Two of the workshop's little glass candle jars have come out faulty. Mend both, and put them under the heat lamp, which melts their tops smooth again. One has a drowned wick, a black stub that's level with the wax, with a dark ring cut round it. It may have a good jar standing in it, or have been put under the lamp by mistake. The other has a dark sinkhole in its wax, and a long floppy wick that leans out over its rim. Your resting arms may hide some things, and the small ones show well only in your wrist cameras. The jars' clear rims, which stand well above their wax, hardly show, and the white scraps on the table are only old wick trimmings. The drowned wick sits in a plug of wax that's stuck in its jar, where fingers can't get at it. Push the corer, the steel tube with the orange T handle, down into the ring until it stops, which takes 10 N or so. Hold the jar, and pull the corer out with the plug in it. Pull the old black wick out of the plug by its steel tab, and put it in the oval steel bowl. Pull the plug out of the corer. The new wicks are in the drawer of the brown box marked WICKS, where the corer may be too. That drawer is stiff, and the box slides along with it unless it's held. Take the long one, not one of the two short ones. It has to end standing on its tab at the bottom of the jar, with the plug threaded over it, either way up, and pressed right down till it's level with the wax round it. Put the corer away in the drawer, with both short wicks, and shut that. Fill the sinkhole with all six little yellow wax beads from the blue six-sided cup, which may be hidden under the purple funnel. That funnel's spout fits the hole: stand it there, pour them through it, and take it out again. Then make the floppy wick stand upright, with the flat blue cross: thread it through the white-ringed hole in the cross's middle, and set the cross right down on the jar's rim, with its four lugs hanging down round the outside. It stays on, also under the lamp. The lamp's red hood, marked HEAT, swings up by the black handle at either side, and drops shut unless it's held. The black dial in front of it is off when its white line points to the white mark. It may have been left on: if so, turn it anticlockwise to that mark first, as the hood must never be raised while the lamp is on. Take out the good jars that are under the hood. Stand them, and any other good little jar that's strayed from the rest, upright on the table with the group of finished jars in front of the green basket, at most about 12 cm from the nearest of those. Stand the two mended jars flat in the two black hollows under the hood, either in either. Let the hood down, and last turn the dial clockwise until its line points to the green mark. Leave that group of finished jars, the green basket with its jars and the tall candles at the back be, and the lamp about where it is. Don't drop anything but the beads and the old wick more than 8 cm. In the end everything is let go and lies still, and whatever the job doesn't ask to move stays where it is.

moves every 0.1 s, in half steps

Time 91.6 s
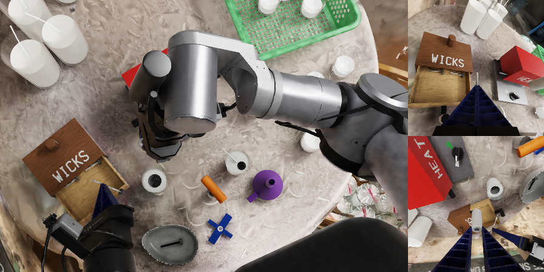C578 R471712293473596494526501404018e556662291 L450728276477545586575452545002e424667172

L520498491515536537499
L524498491515536537499
L525502489514536539499
L525502489514534539499
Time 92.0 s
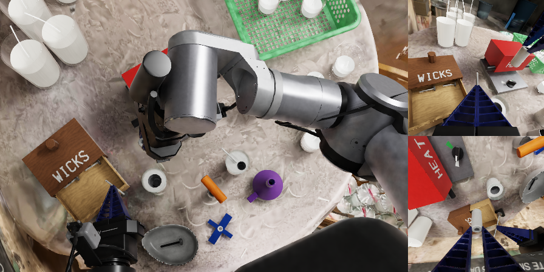C578 R471712293473596494526501404018e556662291 L456726275491529595595474517002e423666170

L526506488514532539499e505500491
L528504491514532539499e502502497
L519506492509524528499
L513504494506516518499
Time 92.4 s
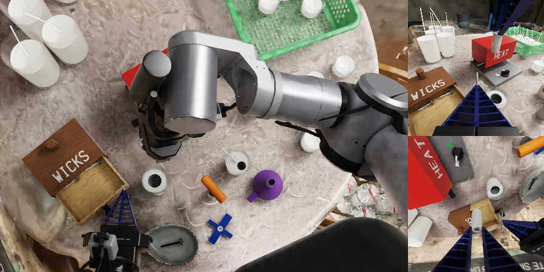C578 R471712293473596494526501404018e556662291 L461727273504520598600496497002e423666169

L505500499504508509499
hold
hold
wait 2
L508498507
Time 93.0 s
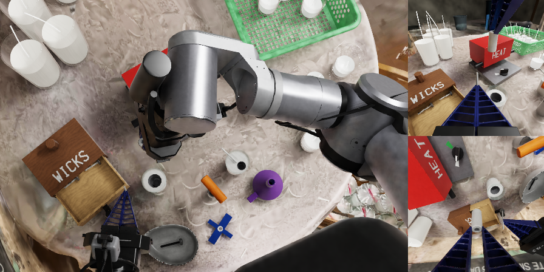C578 R471712293473596494526501404018e556662291 L462727273507519598600500493002e423666170

L514498511
L530500523
L542500535
L547500538
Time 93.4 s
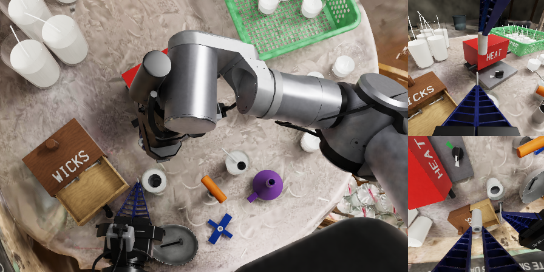C578 R471712293473596494526501404018e556662291 L469728278507519598600500493002e427671172

L542502535
L524516522
L509526512
L502532504
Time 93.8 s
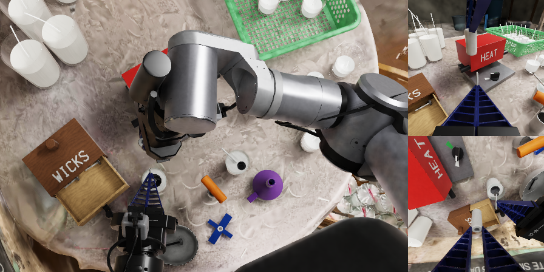C578 R471712293473596494526501404018e556662291 L473731282507519598600500493002e431676175

L502530501
L500526500
L500522500
L500516500
